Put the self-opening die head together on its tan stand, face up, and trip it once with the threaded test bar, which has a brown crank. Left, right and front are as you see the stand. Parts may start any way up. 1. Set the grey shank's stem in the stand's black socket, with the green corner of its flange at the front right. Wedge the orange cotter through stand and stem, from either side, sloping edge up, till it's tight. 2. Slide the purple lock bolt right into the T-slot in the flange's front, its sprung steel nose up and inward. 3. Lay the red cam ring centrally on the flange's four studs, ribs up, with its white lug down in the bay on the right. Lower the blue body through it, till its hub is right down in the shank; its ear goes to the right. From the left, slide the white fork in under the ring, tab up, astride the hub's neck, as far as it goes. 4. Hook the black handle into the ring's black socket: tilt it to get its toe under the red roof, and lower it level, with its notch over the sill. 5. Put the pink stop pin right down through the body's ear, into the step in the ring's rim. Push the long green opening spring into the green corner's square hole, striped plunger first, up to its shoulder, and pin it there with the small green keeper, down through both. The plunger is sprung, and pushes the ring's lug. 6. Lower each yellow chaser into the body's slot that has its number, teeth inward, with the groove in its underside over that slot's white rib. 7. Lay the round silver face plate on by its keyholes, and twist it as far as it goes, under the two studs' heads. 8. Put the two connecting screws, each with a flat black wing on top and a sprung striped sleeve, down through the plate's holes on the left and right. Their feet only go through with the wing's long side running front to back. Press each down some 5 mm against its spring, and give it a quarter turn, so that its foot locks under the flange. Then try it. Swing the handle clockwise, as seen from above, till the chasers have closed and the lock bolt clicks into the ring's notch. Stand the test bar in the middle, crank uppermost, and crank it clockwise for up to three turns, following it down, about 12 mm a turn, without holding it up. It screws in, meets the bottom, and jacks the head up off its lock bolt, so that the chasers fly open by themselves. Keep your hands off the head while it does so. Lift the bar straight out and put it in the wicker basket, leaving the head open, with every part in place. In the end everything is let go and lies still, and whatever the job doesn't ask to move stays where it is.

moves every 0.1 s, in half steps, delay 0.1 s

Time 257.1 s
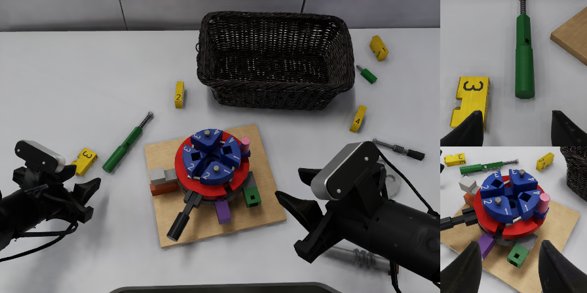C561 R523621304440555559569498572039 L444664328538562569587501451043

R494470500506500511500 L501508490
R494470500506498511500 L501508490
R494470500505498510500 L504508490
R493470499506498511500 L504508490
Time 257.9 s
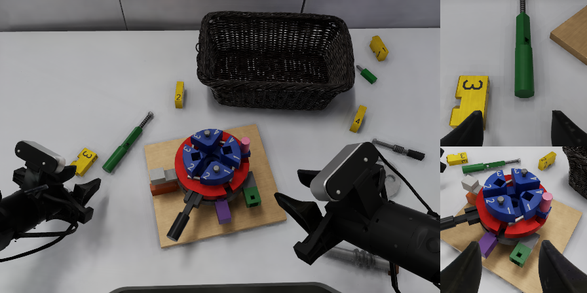C561 R523621304440555558569499572039 L444664328538562569587501451043

R494468503506500511500 L502506491
R494468503506500511500 L501506493
R493468502508498510500 L501506493
R493468502508498510500 L503506494
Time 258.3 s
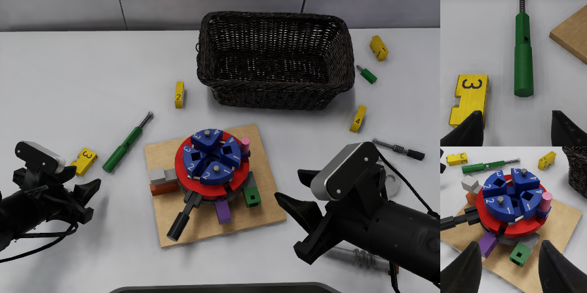C561 R523621304440555558569499572039 L444664328538562569587501451043

R493468502506498511500 L503506494
R493468502506500511500 L501506493
R493468502506500511500 L501506493
R493468502506500511500 L502506491
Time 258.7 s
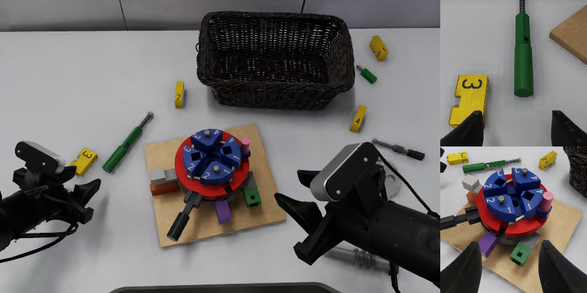C561 R523621304440555559570499572039 L444664328538562569587501451043

R494468503508498510500 L503506494
R493470502508498510500 L503506494
R493468502508498510500 L503506494
R493468502506500511500 L503506494
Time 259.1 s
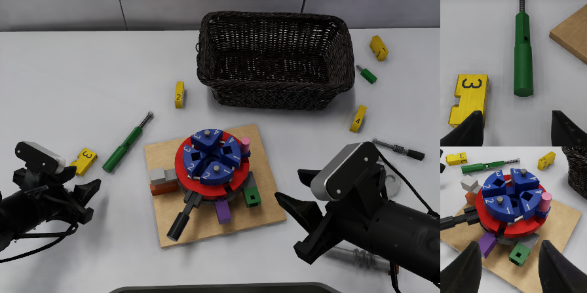C561 R523621304440555558569498572039 L444664328538562568587501451043

R493468502506500511500 L510512501500502500491
R493468502506500511500 L518518510500502500491
R494470500506498511500 L525524523503502500495
R494470500506498511500 L524524533
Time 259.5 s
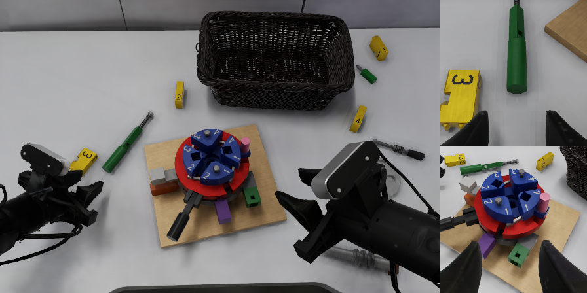C561 R523621304441555559570499572039 L446667328540563566586499449036

R493470499508498510500 L516514533506498500500
R492470500506498511500 L512510532506498500500
R493470502506498511500 L511510529
R493470502506498511500 L513510528
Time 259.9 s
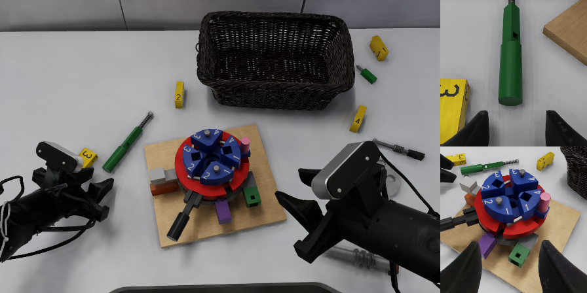C561 R523621304440555559569499572039 L449671332540563567586499449036

R492468500506498511500 L508506524
R493468502506500511500 L505504521
R493468502508500510500 L505504521
R493468502508500510500 L507504519
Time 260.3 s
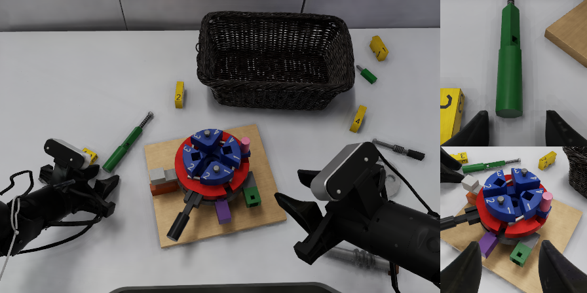C561 R523621304440555559570499572039 L450673334540563567586499450036

R493470502506498511500 L507504519
R494470500506498511500 L507504519
R494470500508498510500 L504504517
R493468502506500511500 L501504511
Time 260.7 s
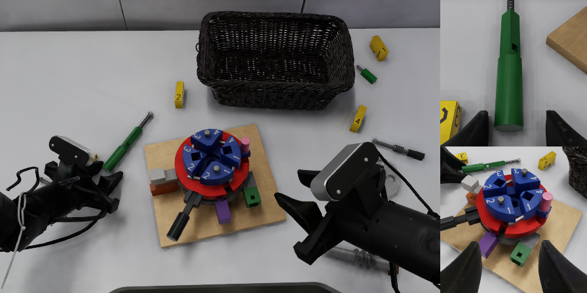C561 R523621304440555558569499572039 L452673336540561568586500449036

R493468502506498511500 L499504504
R493470502506498511500 L497504503
R493470502508498510500 L497504503
R493468502506500511500 L497506503
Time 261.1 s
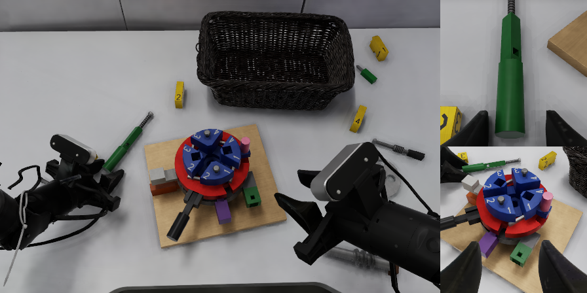C561 R523621304440555558569499572039 L452673337540561568586500449036

R493468502506500511500 L497504503
R493470502506498511500 L497504503
R493470502508498510500 L497506503
R493468502508498510500 L497504503
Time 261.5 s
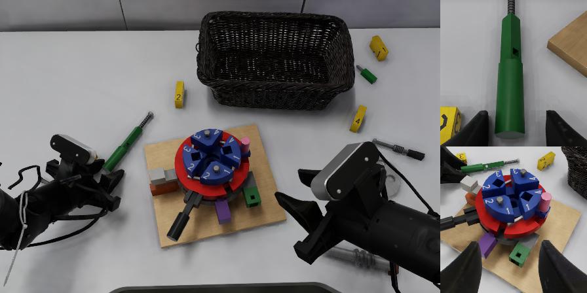C561 R523621304440555558569499572039 L452673337540561568586500449036

R493468502506500511500 L499504501
R493468502506500511500 L499506501
R493468502506498511500 L497506503
R493470502506498511500 L497504503
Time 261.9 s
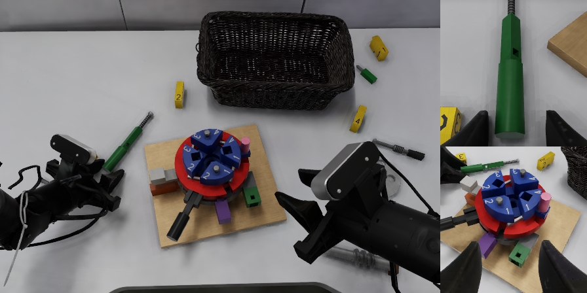C561 R523621304440555559570499572039 L452673337540561568586500449036

R493470502508498510500 L499504501
R493468502506500511500 L499506501
R493468502506500511500 L499506501
R493468502506498511500 L499506501
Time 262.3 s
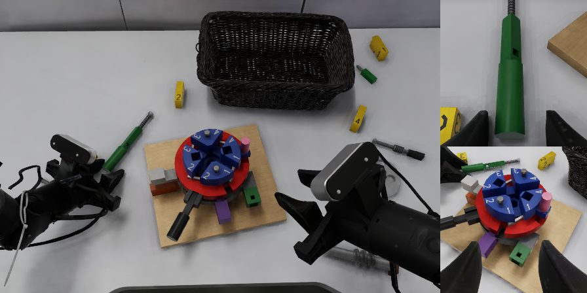C561 R523621304440555559570499572039 L452673337540561569586500450036

R493470502506498511500 L496504502
R493470502508498510500 L499504501
R493468502506500511500 L497504500
R494468503506500511500 L497504500
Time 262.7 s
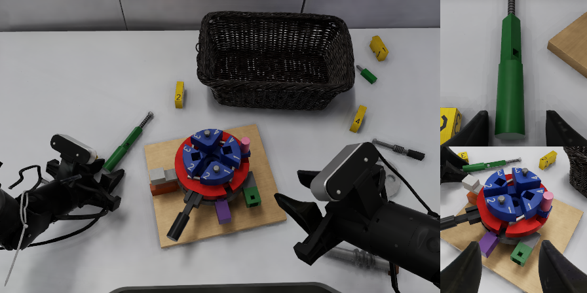C561 R523621304440555558569499572039 L452673337540561569586500450036

R493468502506500511500 L497504500
R493468502508498510500 L497504500
R493468502506498511500 L497504500
R493470502508498510500 L497504500
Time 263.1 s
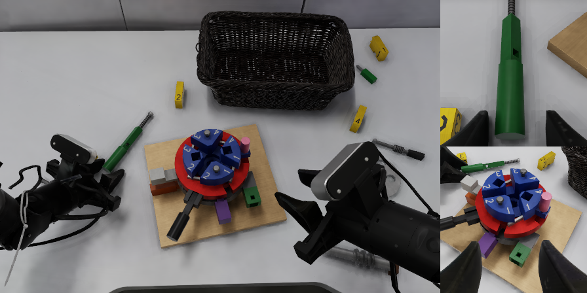C561 R523621304440555558569498572039 L452673337540561569586500449036

R493468502506500511500 L497504500
R493468502506500511500 L497504500
R493468502506500511500 L497504500
R493470502506498511500 L497504500
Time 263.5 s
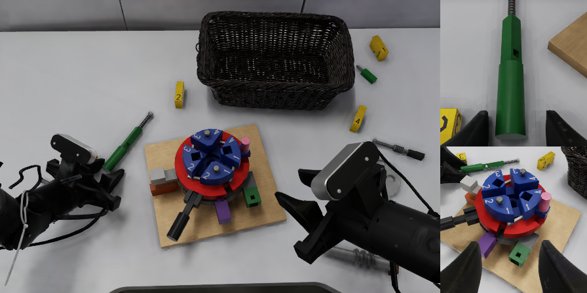C561 R523621304441555559570499572039 L452673337540561569586501449036

R493470502506498511500 L497504500
R493468502508498510500 L499504499
R493468502506498511500 L499504499
R493468502506500511500 L499504499
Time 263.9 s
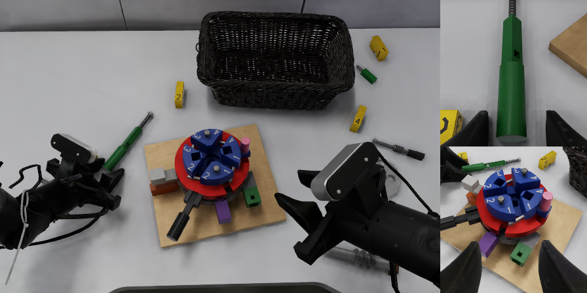C561 R523621304440555558569499572039 L452673337540561569586501450036

R493468502508500510500 L499504499
R493468502506500511500 L499504499
R494468503508498510500 L499504499
R493470502508498510500 L498504496
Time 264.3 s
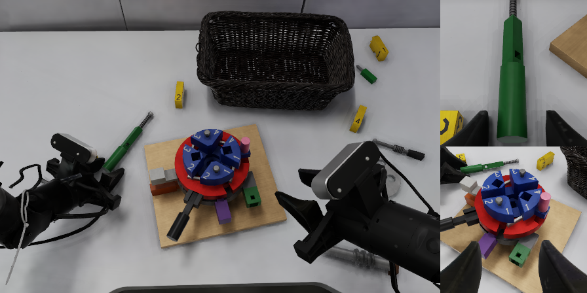C561 R523621304441555559570499572039 L452673337540561569586501450036

R492470500506498511500 L498504496
R493468502506498511500 L498504496
R493468502506498511500 L498504496
R499476504501504511495 L498504496497498500464
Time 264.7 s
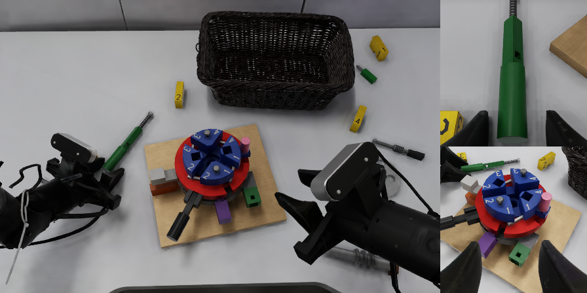C561 R523621304440555558569499572039 L452673337540561569586501450036

R505484510494512513495 L500504497499498499464
R512496514481520515500 L501492496499500499478
R516508515472526516500 L503482497497500497483
R516514509465528515500 L504458496499502501483
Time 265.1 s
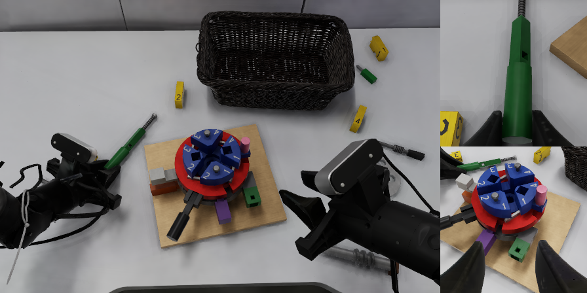C561 R525623305443558558575508565035 L451673337539561569587500451017

R513516506463528517500 L507436498500506503483
R513516504461530519500 L521424503511518512490
R510516501461530519500 L537420507519530517490
R506514500461528519500 L546428509525536523490
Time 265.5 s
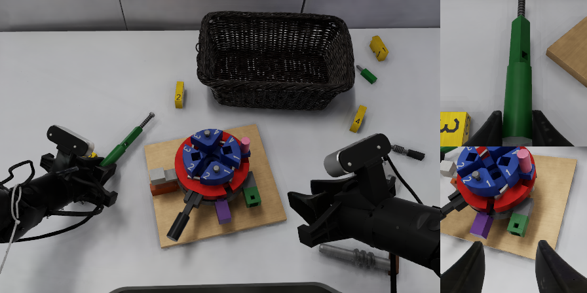C561 R529629304449569552584525549035 L452666336538565566584505446017

R504512498461528519500 L549434509528540525490
R500508494461528522500 L548436506528540528490
R498506493463528520500 L548436506531540528490
R494504492464528522500 L547434505531540528490
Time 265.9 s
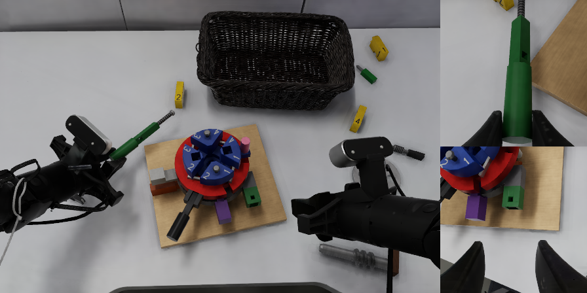C561 R530635302452578541588539528035 L458660336541565564570523432017

R490500493463528523500 L547434505531540528490
R487498494462528525500 L545430503533540527490
R484494494463528526500 L544430502533538527490
R483490492465526527500 L543428501534538528490
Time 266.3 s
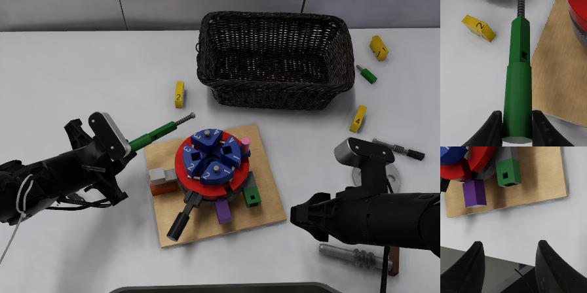C561 R529638299450582528585552500035 L465652336544564563546544423017

R480486493465526527500 L542426498534536528490
R477482496463526529500 L541422496537536528490
R474478498465526530500 L538422497537536528490
R472472501465526533500 L537420495538534526490
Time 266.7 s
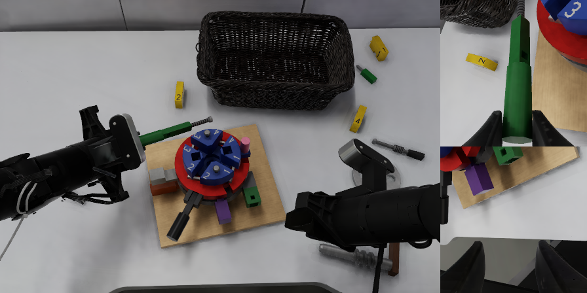C561 R526638296442580517576560476035 L470644336545562564523561425017

R470468503465524533500 L537418495538534526490
R469462504466524534500 L535414491538532526490
R469460507468524536500 L532412491540530525490
R468454512469524537500 L531408490541530526490
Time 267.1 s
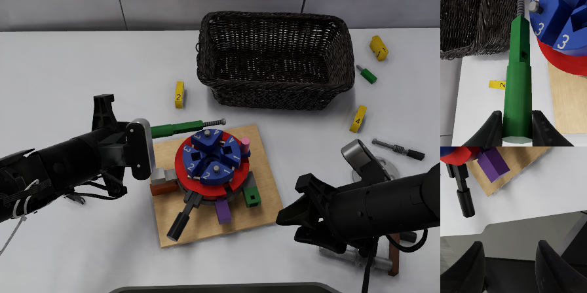C561 R523635295433573509564564457035 L474636334546559566502574433017

R468450517469524537500 L529408489541528526490
R470444524471524538500 L526404486541528526490
R472440528472524540500 L523404483541526526490
R475436534474524541500 L522406482541526526490
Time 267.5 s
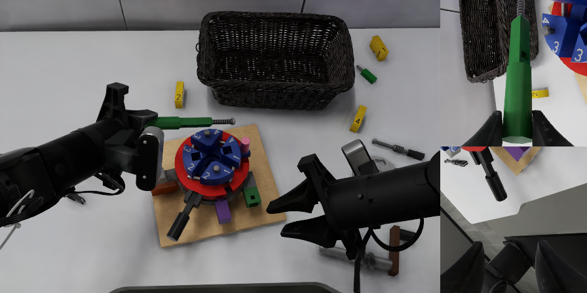C561 R518629297421561506545564438035 L477625333546554570480583448017

R478432537475524542500 L520410481541526526490
R481430539478524542500 L519418479540526528490
R485428543478522542500 L519424479538524529490
R491430543482520541500 L520434478537524531490
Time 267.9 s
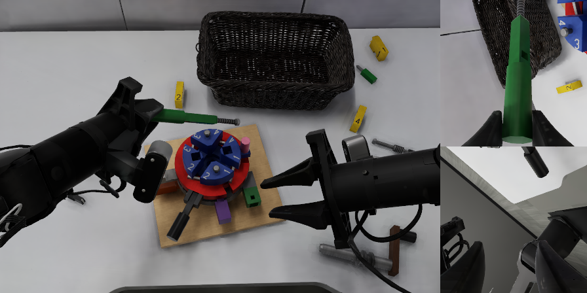C561 R515621302411544508524561424035 L480616330547550573460585467017

R495434541486518536500 L519440479536524532490
R498444536490516529500 L519450479534524534490
R499450531493514526500 L519456479533526535490
R501464523497510516500 L522464479530526535490
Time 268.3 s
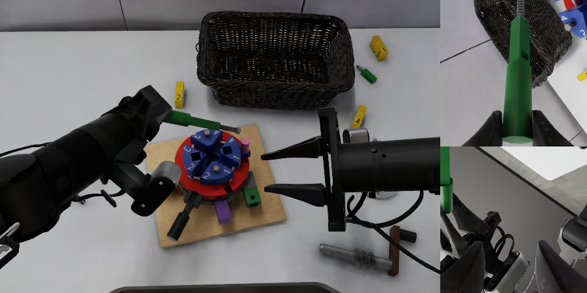C561 R514614307406531512508556418035 L483612327546550574439578485017

R501474514499506510500 L522470479530526535490
R501480511502504507500 L523476480529524534490
R500482508502504504500 L525482482529524537490
R500484508503504503500 L526484483529524537490
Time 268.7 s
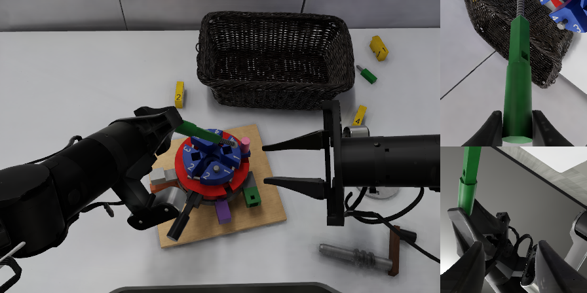C561 R514612308405528513505555417035 L487612323545551573421561505017

R502484510503504503500 L526486483527526538490
R500484508504504504500 L526486483527526538490
R500484508504504504500 L526484483529526537490
R500484508504504504500 L526484483530524535490
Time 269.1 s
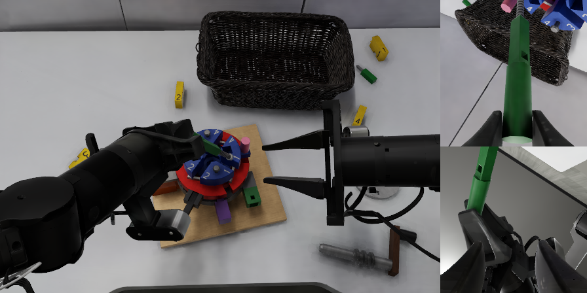C561 R514612308405528513505555416035 L491613319543553573412541523017

R500486508 L525482485530524535490
R502486507 L525480485530524535490
R502486507 L526478483530524535490
R502486507 L526476483533526535490
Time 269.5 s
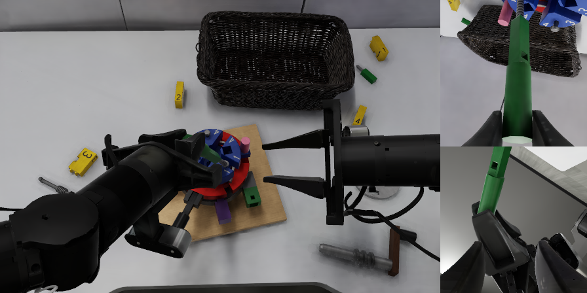C561 R514612308405527513504555416035 L495614316542552574409518538017

R502486507 L527474482533526535490
R502486507 L527474482534526534490
R502488507 L529472480534524534490
R500490506 L526470480534524531490
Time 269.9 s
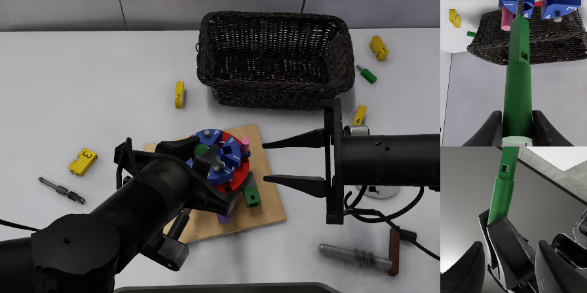C561 R514612308405527514503555416035 L498614313541550576413496550017

R502492504 L523470483531520525490
R500492503 L519470488526518518490
R500494503 L518470489522514514490
R500494503 L517470491522514514490
